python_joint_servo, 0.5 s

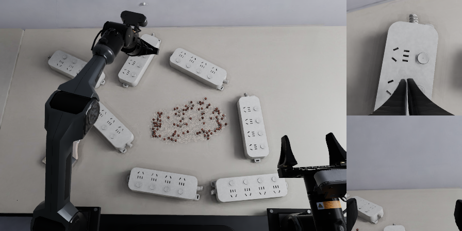R joints 3 1 -1 12 6 -7, 188 -285 250, 100 8 -1, 8 -99 -9, 100. L joints -15 142 -120 -1 43 0, 567 148 66, 47 -13 -87, -27 -96 0, 0. Camera 3 2 875, 36 3 -93, 1 -100 -3
right.servo_j([0.052, 0.025, -0.023, 0.217, 0.101, -0.131])
right.gripper.move(0.100)
left.servo_j([-0.259, 2.473, -2.086, -0.009, 0.758, -0.002])
left.gripper.move(0.000)

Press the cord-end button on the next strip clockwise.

left.servo_j([-0.290, 2.451, -2.086, -0.004, 0.741, -0.009])
